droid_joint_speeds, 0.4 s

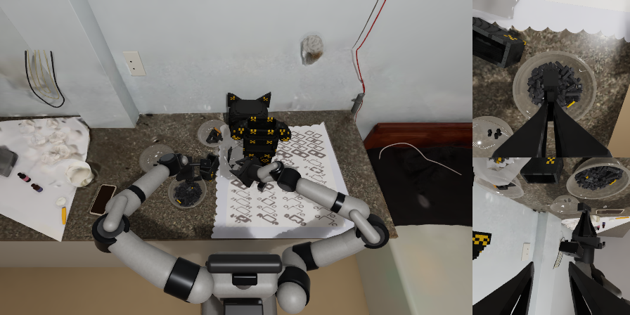R joints 42 129 104 -134 -49 -31 -4, 387 19 279, 52 70 -49, -84 53 -13, 40. L joints -99 62 -91 -102 29 29 -65, 409 211 156, 2 -15 -99, -100 -7 -1, 6. Camera -121 22 1140, 54 -1 -84, -1 -100 0

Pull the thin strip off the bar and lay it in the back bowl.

[0.13, 0.20, -0.02, -0.05, -0.07, 0.20, -0.15, 0.55, 0.16, 0.06, 0.21, -0.05, -0.23, -0.59, -0.14, 1.00]
